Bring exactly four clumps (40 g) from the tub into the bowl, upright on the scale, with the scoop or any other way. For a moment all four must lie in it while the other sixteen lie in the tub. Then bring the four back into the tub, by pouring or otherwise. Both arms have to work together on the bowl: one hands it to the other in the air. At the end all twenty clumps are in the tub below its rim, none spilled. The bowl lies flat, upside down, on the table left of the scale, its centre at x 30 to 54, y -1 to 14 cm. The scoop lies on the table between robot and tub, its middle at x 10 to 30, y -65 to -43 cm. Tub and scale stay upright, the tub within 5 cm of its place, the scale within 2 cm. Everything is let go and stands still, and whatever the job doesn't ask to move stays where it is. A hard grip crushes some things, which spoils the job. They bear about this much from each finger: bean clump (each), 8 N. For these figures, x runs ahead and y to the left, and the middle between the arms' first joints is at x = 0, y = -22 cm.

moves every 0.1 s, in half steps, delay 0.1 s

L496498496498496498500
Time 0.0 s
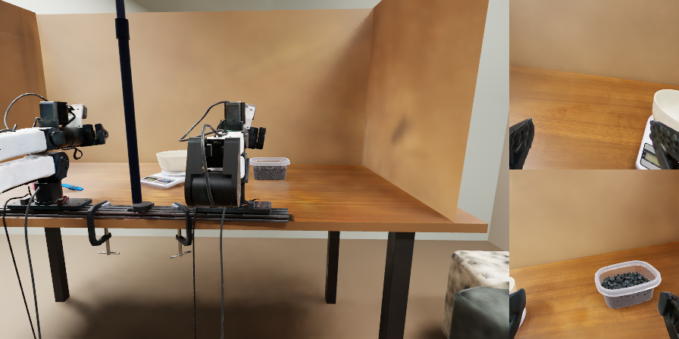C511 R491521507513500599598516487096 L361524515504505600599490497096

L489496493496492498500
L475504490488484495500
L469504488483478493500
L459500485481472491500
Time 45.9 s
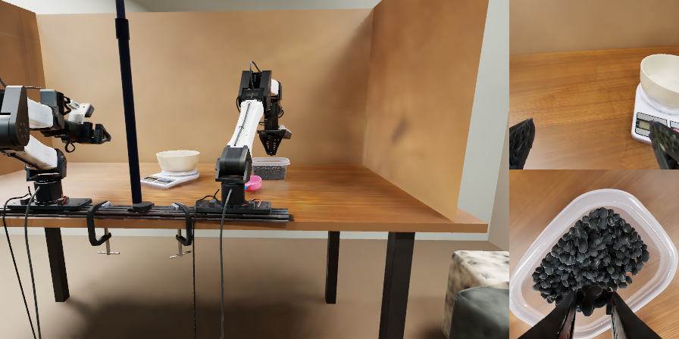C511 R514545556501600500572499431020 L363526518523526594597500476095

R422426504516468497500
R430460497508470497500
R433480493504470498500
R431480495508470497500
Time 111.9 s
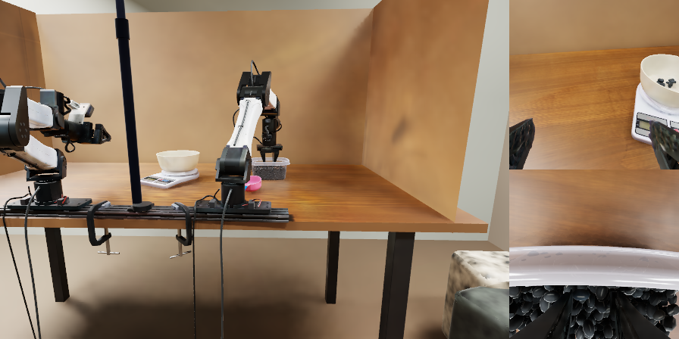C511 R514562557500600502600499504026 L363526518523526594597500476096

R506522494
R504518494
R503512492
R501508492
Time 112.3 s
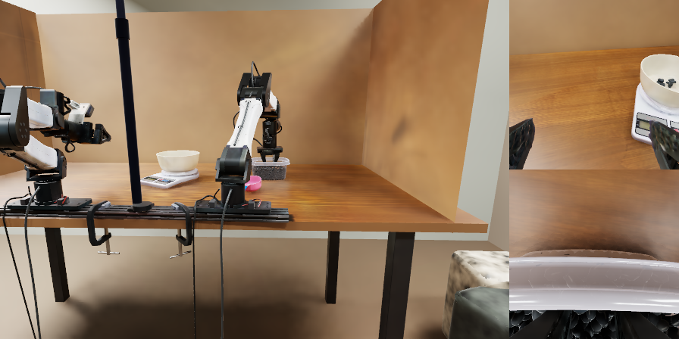C511 R514564557501600502600499504026 L363526518523526594597500476096

R502506494
R502506494
R502504496
R502504496
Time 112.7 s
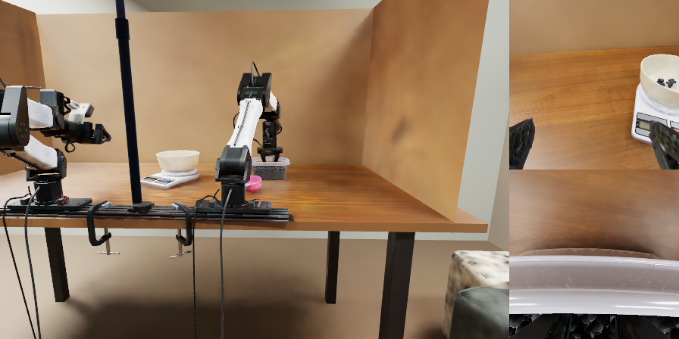C511 R514565557501600501600499504026 L363526518523526594597500476096

R502504496
R502504496
R502504496
R502504496
R502504496
R502502496
R502502498
hold
R502502498498500502495
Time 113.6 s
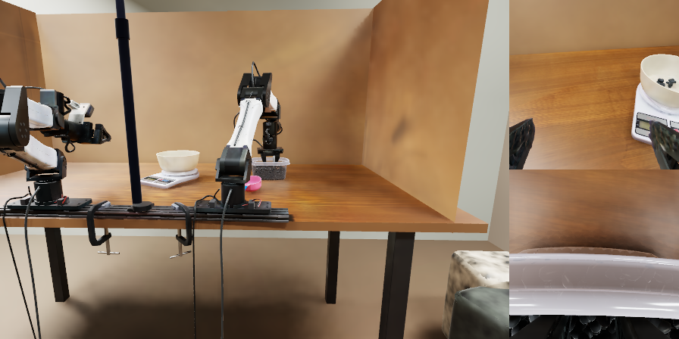C511 R514565557501600501600499505026 L363526518523526594597500476096

R502500498500500502495
hold
hold
hold
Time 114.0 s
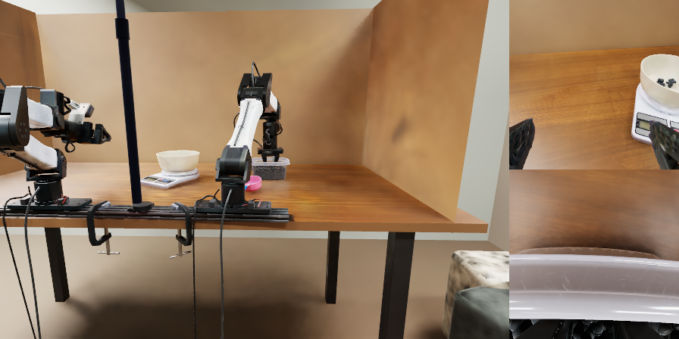C511 R514565557500600501600500505022 L363526518523526594597500476096

hold
hold
hold
hold
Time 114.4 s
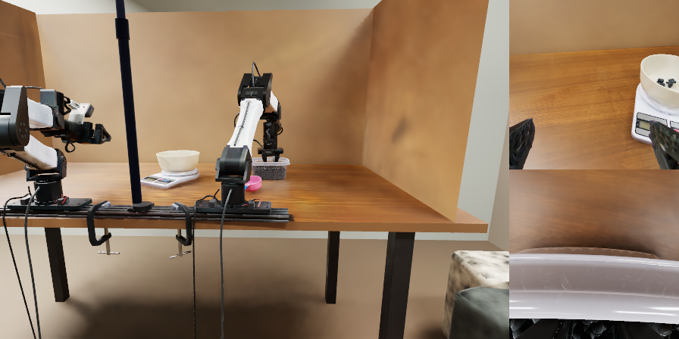C511 R514566557500600501600500505022 L363526518523526594597500476096

hold
hold
R500500500498502500505
R500498500498500500505
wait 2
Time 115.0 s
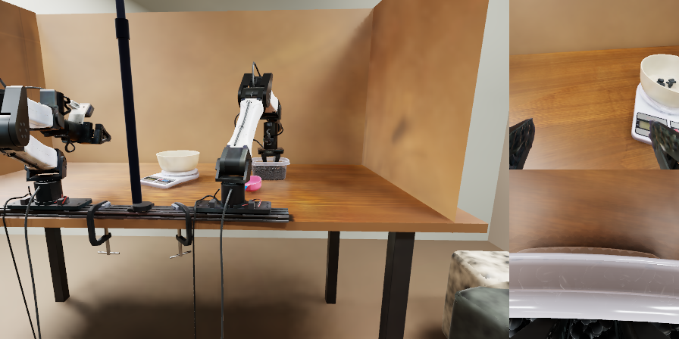C511 R514566557499600501600500505026 L363526518523526594597500476096

hold
hold
R500498504
R500498504
R500498504
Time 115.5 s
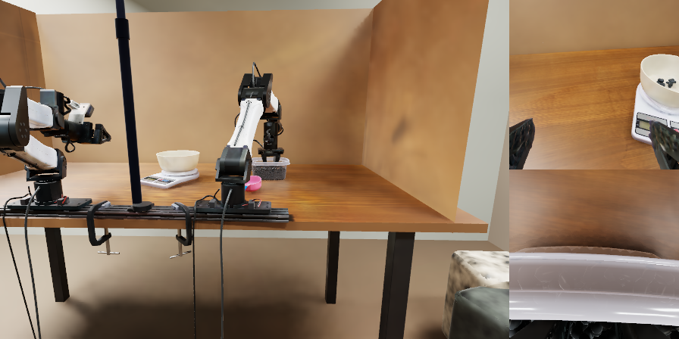C511 R514566556499600500600501505026 L363526518523526594597500476096

R500498504
R500498504
R500498504
R500498504
R500498504
R500498504
R500498504
R500498502
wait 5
R500498502502500500494
R500498500502500500494
hold
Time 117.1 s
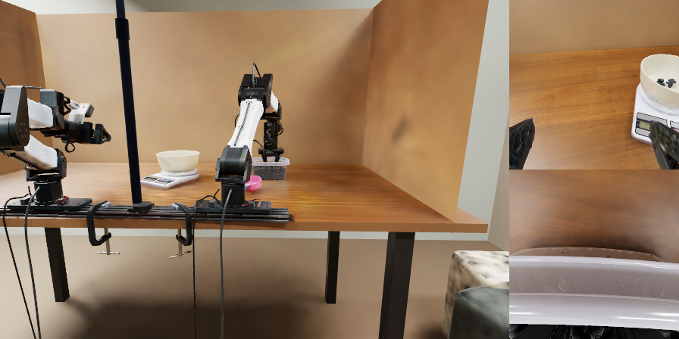C511 R515566557499600500600501505023 L363526518523526594597500476096

hold
hold
hold
hold
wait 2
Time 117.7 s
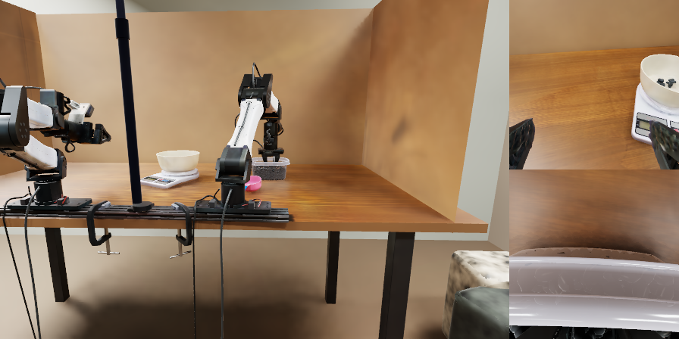C511 R515566557499600500600501505021 L363526518523526594597500476096

hold
R498496498
R498496498
R498496498
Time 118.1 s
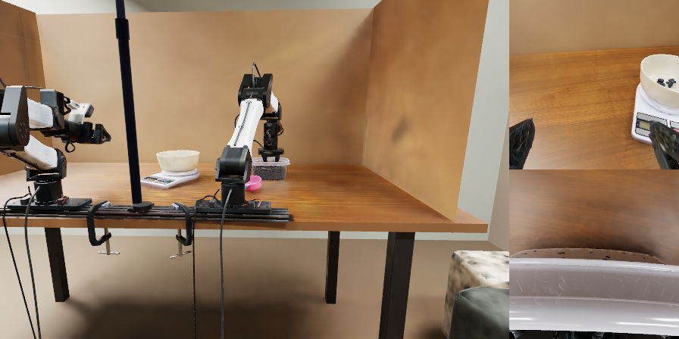C511 R515566557499600501600501505021 L363526518523526594597500476096

R500496498
R500484502
R500472506502500498500
R503440510
R503408510
R495376514508500497500
R490356521512498497500
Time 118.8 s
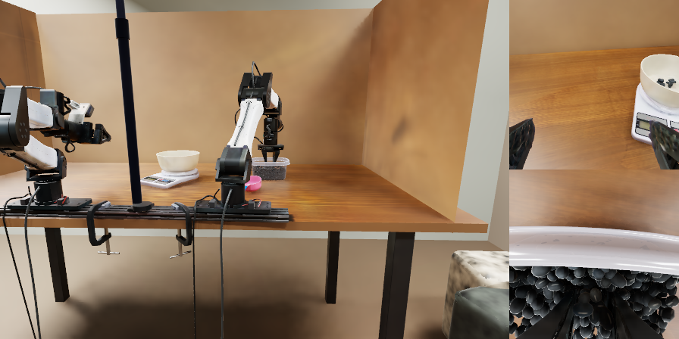C511 R514559555498600497600502505021 L363526518523526594597500476096

R469356516518498497500
R453366512524496496500
R424402502516494499500
R408416501516494499500
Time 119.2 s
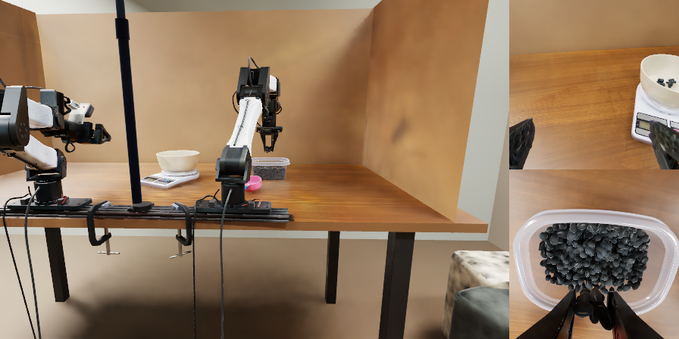C511 R511542555499600500600501507021 L363526518523526594597500476096

R404432500512496501500
R403454492506498502500
R405470491504500504500
R403478490502500504500
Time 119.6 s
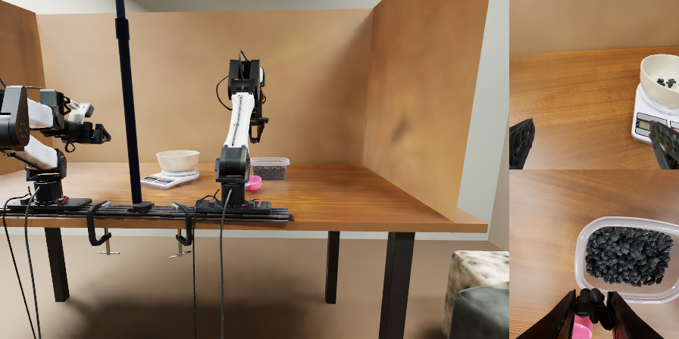C511 R497535555500600504599500513021 L363526518523526594597500476096

R403476492504500504500
R401472494508498503500
R401470494510498503500
R429470494508502503500
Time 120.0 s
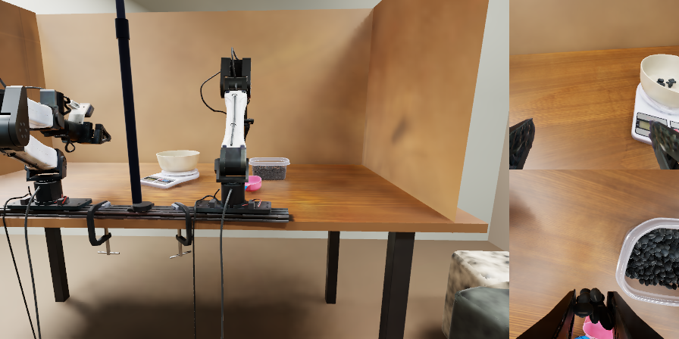C511 R482536553499600502599501517021 L363526518523526594597500476096

R431470493508502503500
R425472494508502503500
R409472493508500503500
R427472494508500503500
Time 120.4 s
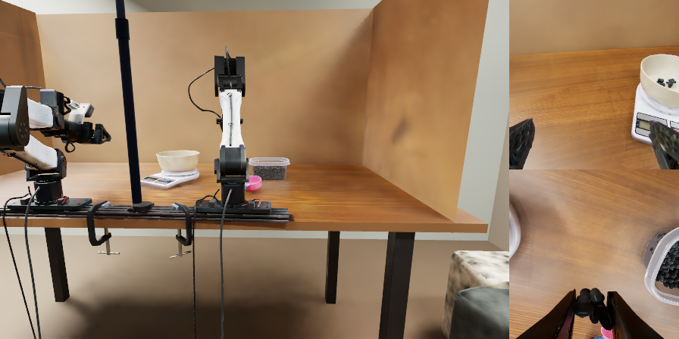C511 R472535552499600503598501519021 L363526518523526594597500476096

R428476498510500503500
R424478500510502501500
R414482499508500501500
R401482494506498502500
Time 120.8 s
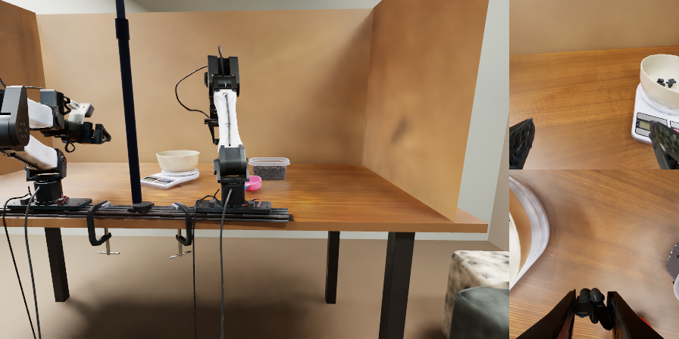C511 R460535551498600504598501522021 L363526518523526594597500476096

R402484498506498504500
R406490497506500502500
R409516497502500500500
R413534497
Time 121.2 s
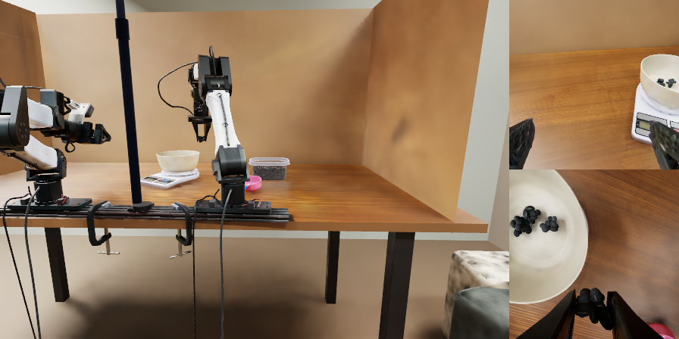C511 R445533550496600508596502527021 L363526518523526594597500476096

R430536499498502498500
R442546507
R453548512
R462552507
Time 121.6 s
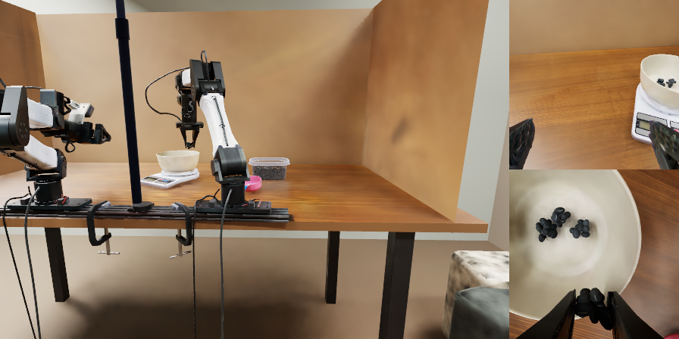C511 R434539549495600507596502528021 L363526518523526594597500476096

R474548498
R484550495496502494500
R488548499
R490544499
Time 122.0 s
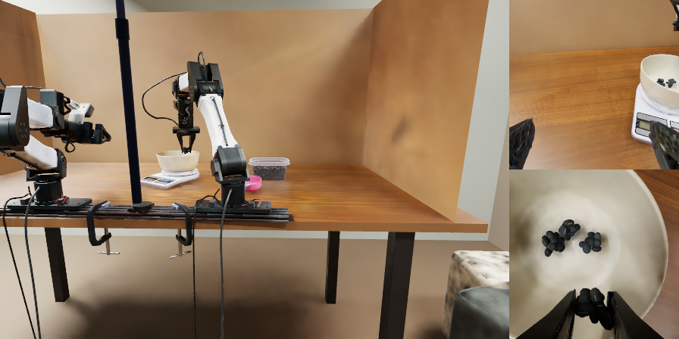C511 R431545550495600508596503528021 L363526518523526594597500476096

R490538499
R488536499
R490536497
R490536495
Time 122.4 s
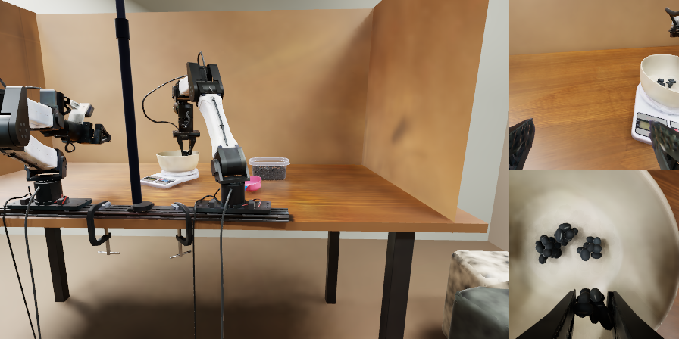C511 R431548551495600508596502528021 L363526518523526594597500476096

R490536497
R490534497
R490530497
R490524495
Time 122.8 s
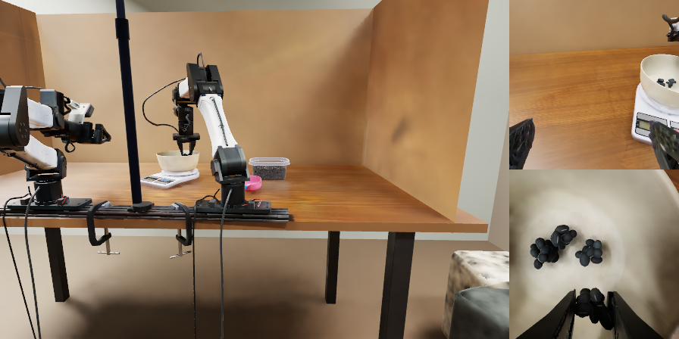C511 R431551551495600508596502528021 L363526518523526594597500476096

R490522495
R490520497
R490520495
R490518497
R490518497
R490518497
R490518497
R490518497
R490518497
R490518497
R492514499
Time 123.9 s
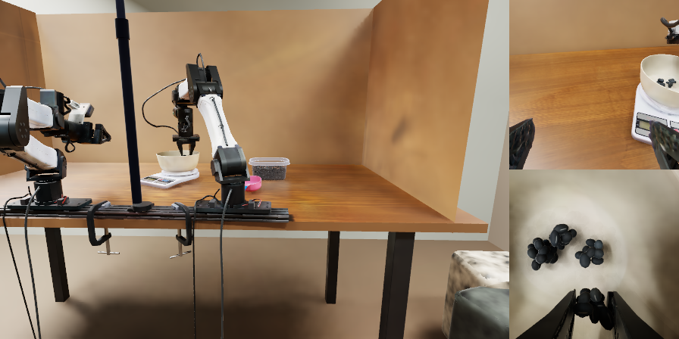C511 R431552550496600508596502528021 L363526518523526594597500476096

R494510500
R494508500
R494508500
R494508500
R494508500
R494506500
R496502502
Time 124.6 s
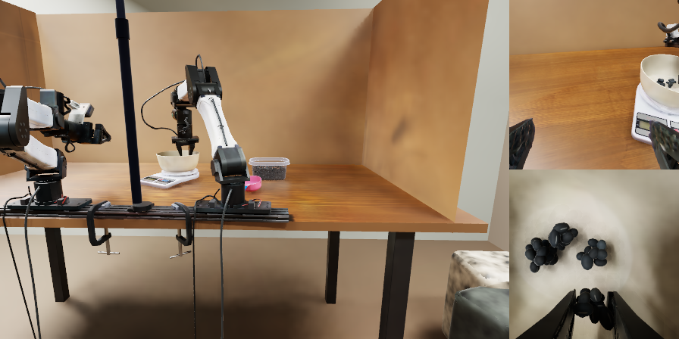C511 R430553550497600507596501528021 L363526518523526594597500476096

R496498502
R498496502
R496496502
R498498502
R496498502
R496496502502502502511
R496498502502502502511
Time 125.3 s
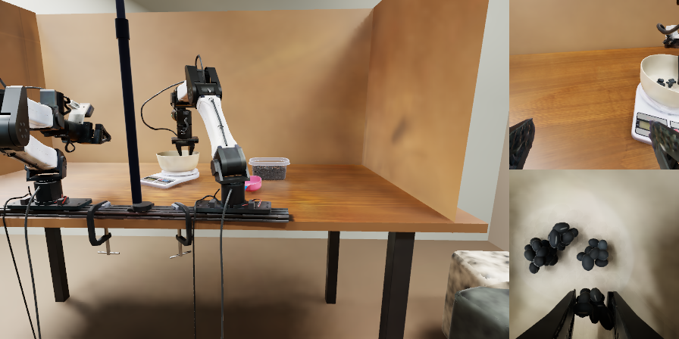C511 R430554550497600507596501527024 L363526518523526594597500476096

R498496502502500502506
hold
hold
R500496498
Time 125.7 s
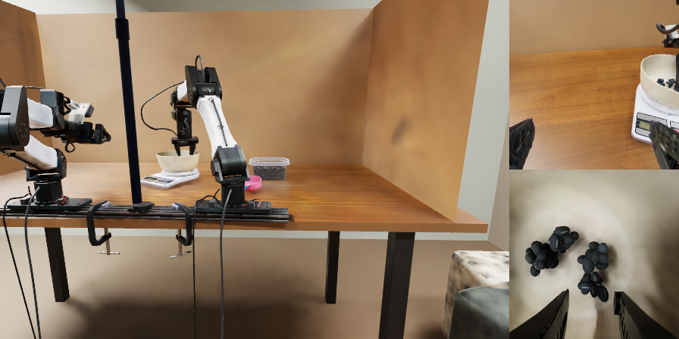C511 R430554550497600507596501527031 L363526518523526594597500476096

R500482502502500500510
R500468504502500502510
R506428506504502502505
R513390511504502504500
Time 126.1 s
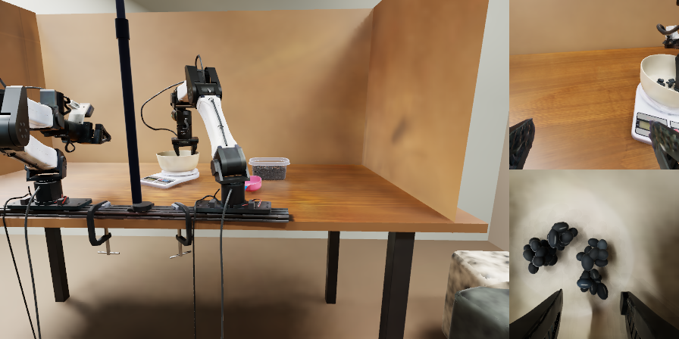C511 R430553549498600506596501527041 L363526518523526594597500476096

R525376512507516513500
R535386511506528520500
R549424506498542524500
R545434511500548528500
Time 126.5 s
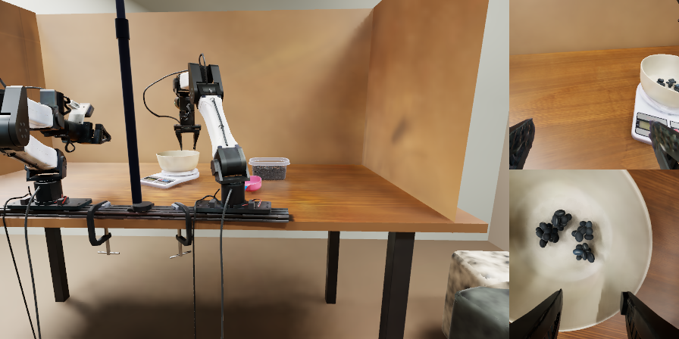C511 R435540549497600503598503520041 L363526518523526594597500476096

R539446505500550530500
R536454497498550530500
R530478496496546526500
R526500498494542525500
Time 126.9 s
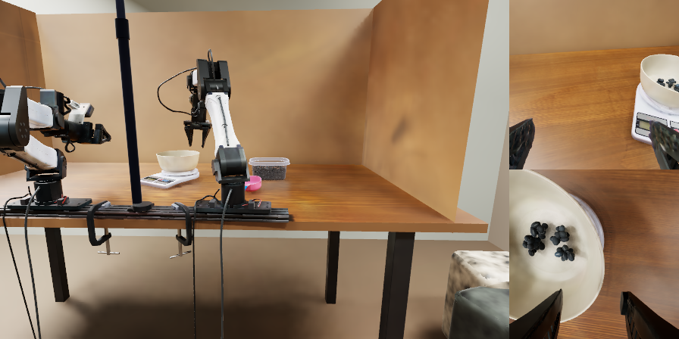C511 R442538550487599502599513495041 L363526518523526594597500476096

R508518495495528518500
R494520494499518512500
R488504495503510510500
R490494497505506508500
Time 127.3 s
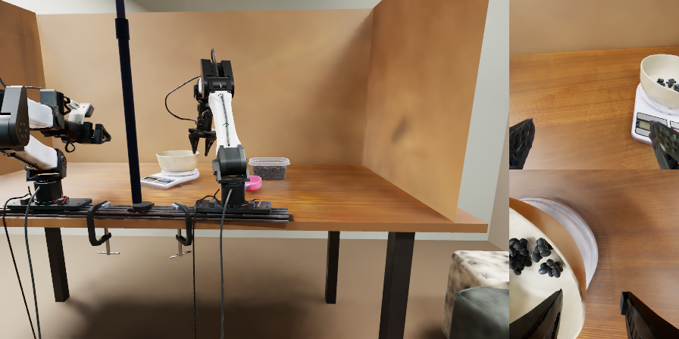C511 R444547550482598501596518480041 L363526518523526594597500476096

R490492499505502508500
R488490499505502508500
R488488499504500506500
R488488497504500506500
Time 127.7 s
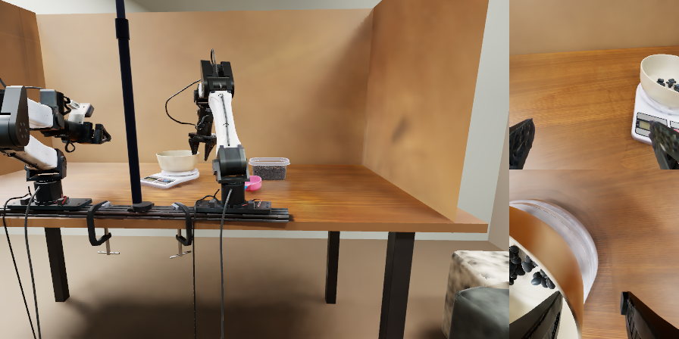C511 R444551550481598501596518478041 L363526518523526594597500476096

R488488497504500506500
R490490497502500506500
R490488499504500506500
R488492499504500506500
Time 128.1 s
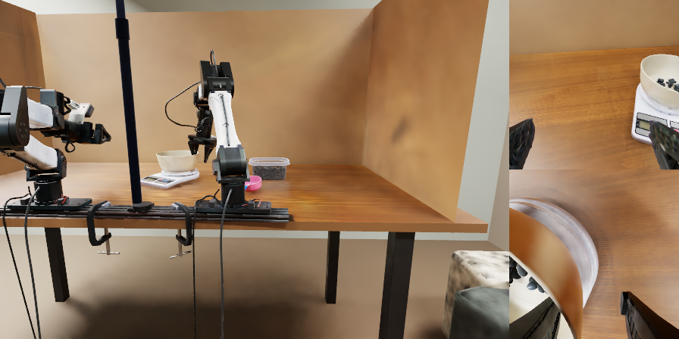C511 R443553550481598501596519478041 L363526518523526594597500476096

R490490497
R490482497
R490480499
R492480499
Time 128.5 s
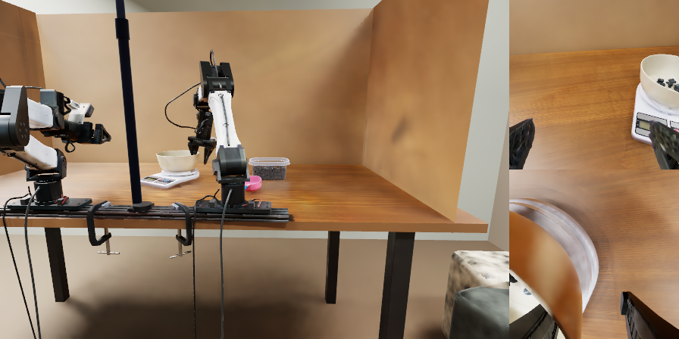C511 R443554550481598501596519478041 L363526518523526594597500476096

R492480499
R492480499
R492478499
R492478499
R492478499
R490478499
R492478499
R492478501
R492480501
R494480500
R494478500
R494480500
R494480500
R494480500
R494480500
R494480500
R494480500
R496480500
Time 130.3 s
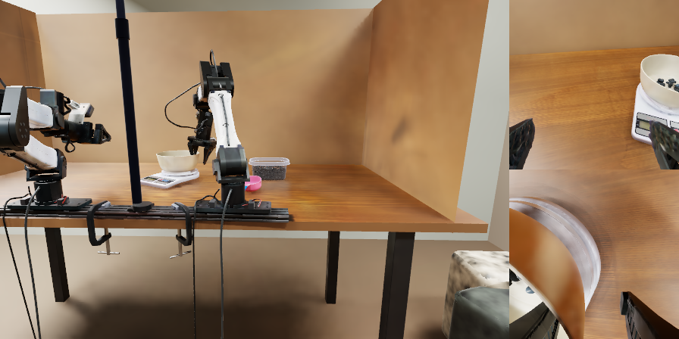C511 R443554550480598501595520478041 L363526518523526594597500476096

R496484500
R498492500
hold
hold
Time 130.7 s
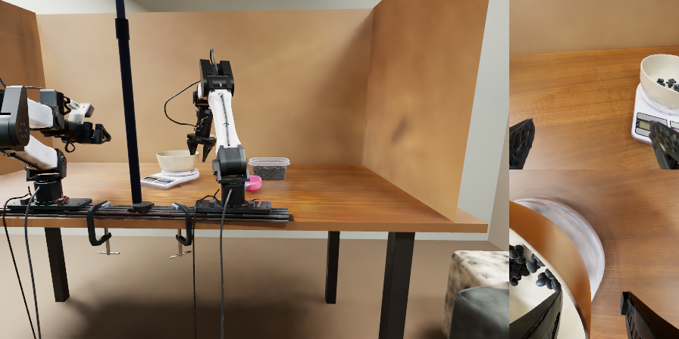C511 R442552550479598503595521478041 L363526518523526594597500476096

hold
R502500500500500500460
R500500500500500500460
R500500500500500500484
R506506500
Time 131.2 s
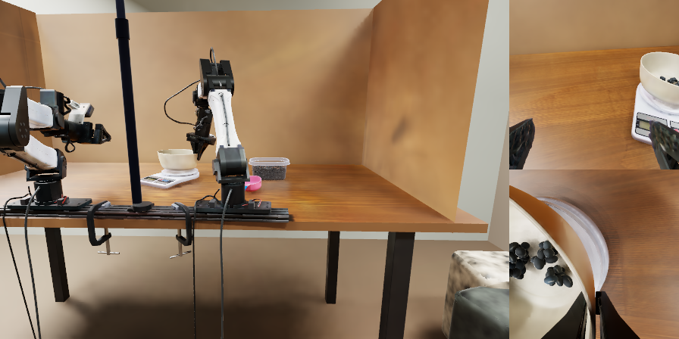C511 R441551550477597503595523478005 L363526518523526594597500476096

R506504500
R504504500
R506490504
R510476505502500498496
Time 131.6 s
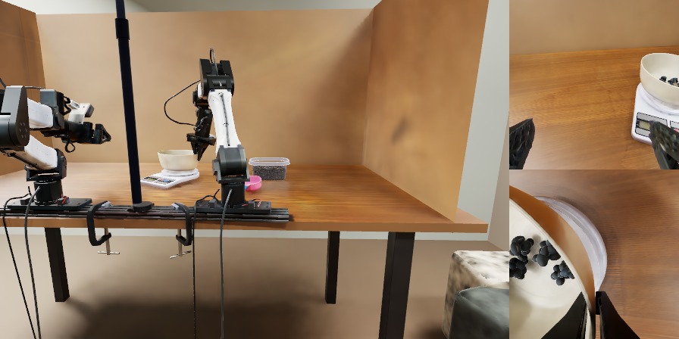C511 R441552550478597503595522478005 L363526518523526594597500476096

R517444507506502500496
R523414510510502501496
R533384515516500501496
R542368519520498500496
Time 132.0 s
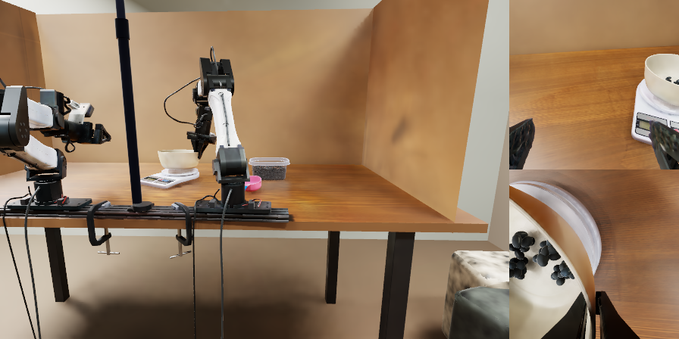C511 R443547546479598498595520477004 L363526518523526594597500476096

R567374531528492496496
R585388537531484492496
R598424544531476486496
R602452546533470483496
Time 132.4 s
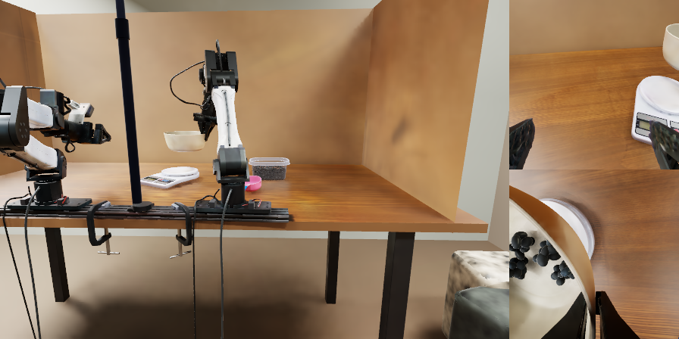C511 R451530549480598507596521481004 L363526518523526594597500476096

R587470539529470484496
R583474540529470482496
R585476533527468480496
R579482532523470482496
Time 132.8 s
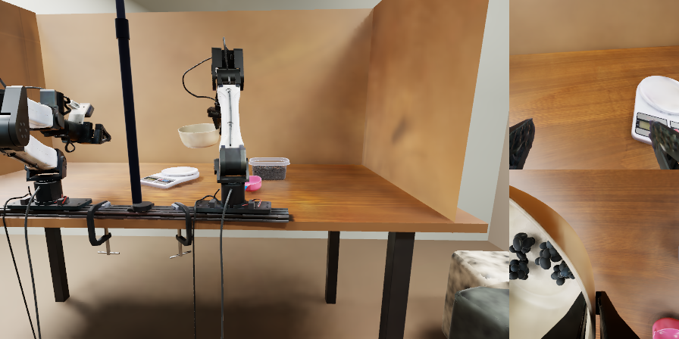C511 R464526556485597519599516495004 L363526518523526594597500476096

R585482531523470482496
R587480533527468482496
R576480528523472484496
R578478526523470482496
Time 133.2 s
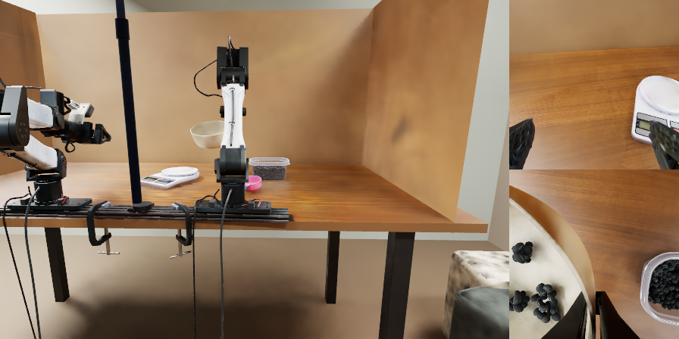C511 R476525562488595529599509509004 L363526518523526594597500476096

R581476532525468482496
R572478528523472484496
R576484528523472484496
R575488530523468484496
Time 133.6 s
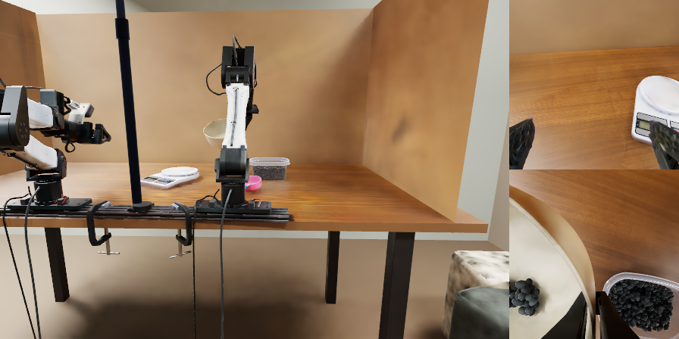C511 R488523567492591540598500522004 L363526518523526594597500476096

R570488529521470486496
R575484530521470486496
R575486536523468486496
R567488539521470486496
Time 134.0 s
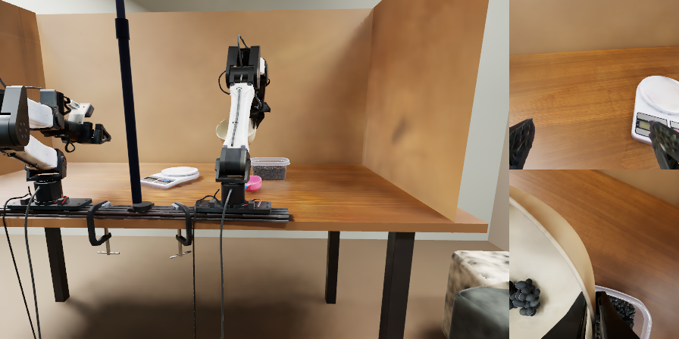C511 R500521572493587549594489532004 L363526518523526594597500476096

R572490543523468486496
R574494548525468486496
R570500547521470488496
R570504543519472488496
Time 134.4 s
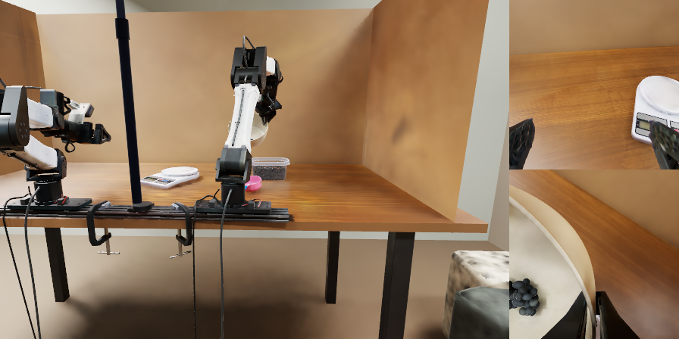C511 R511517577492580559588478542004 L363526518523526594597500476096

R561500541519472488496
R555498540519474488496
R545500533515478491496
R539502531513480493496
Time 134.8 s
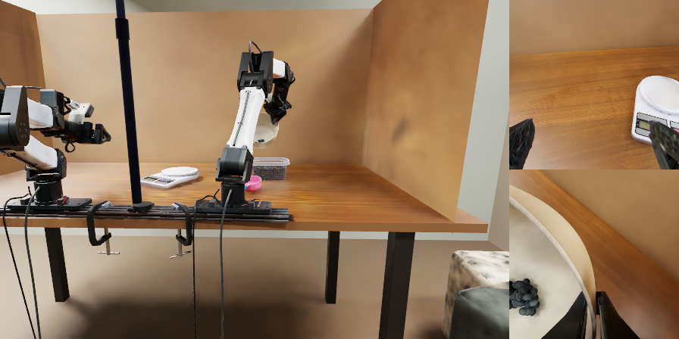C511 R520516581490576565582470549004 L363526518523526594597500476096

R536504527512484495496
R536506525512486495496
R534508521510488497496
R532506522510490497496
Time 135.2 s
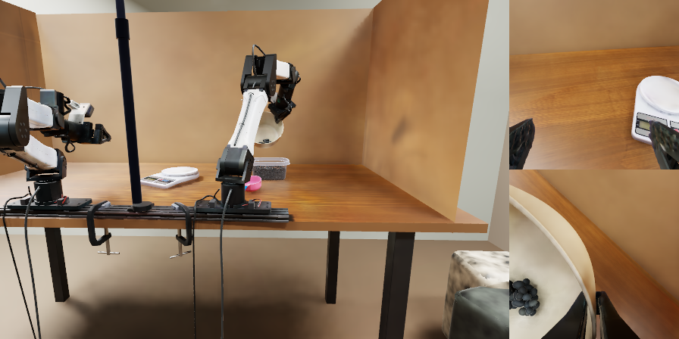C511 R524515583487573568577464552004 L363526518523526594597500476096

R528508520508492497496
R523514518504492500496
R522520518504492500496
R519526517502492500496
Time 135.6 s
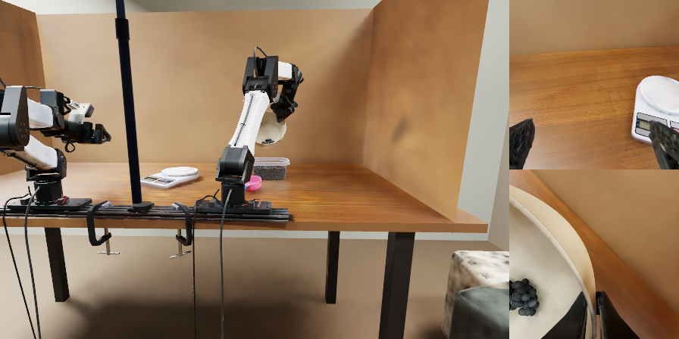C511 R526515585486571569575462554004 L363526518523526594597500476096

R517526513500494502496
R517522513
R517516511
R519512511
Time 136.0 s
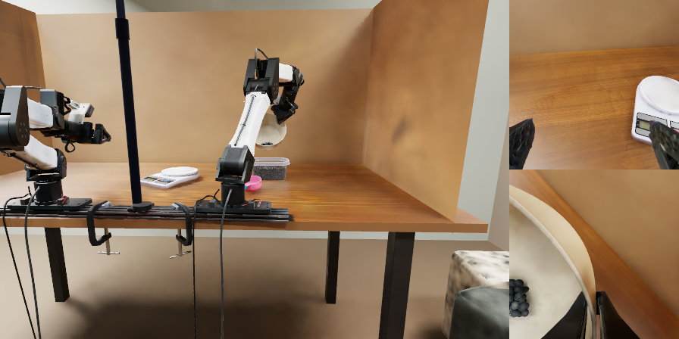C511 R526517586485571569574462556004 L363526518523526594597500476096

R519512511
R519512509
R519516509
R517516509
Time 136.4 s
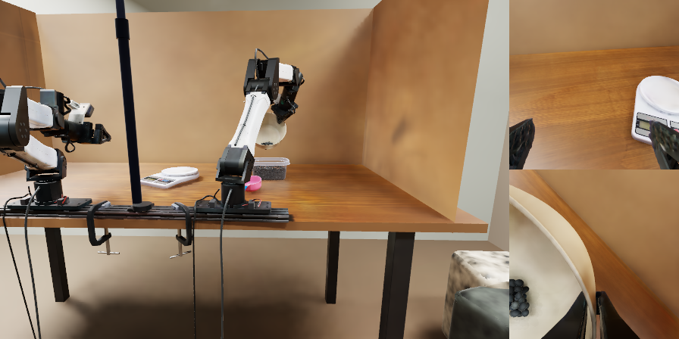C511 R526516586485570569574461556004 L363526518523526594597500476096

R517516509
R517516509
R517516509
R517516509
R514516505
R508510501
hold
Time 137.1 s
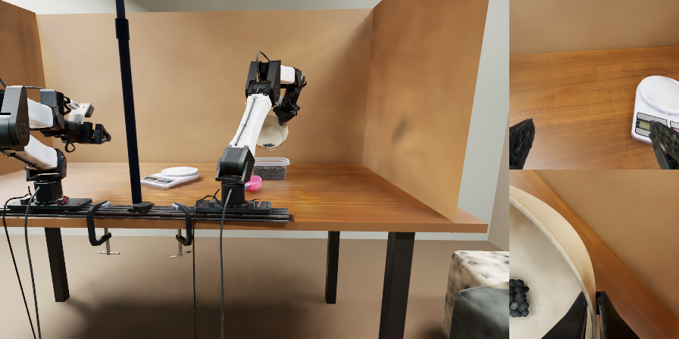C511 R528518587484571569574462556004 L363526518523526594597500476096

R498496502
R500496502
hold
hold
hold
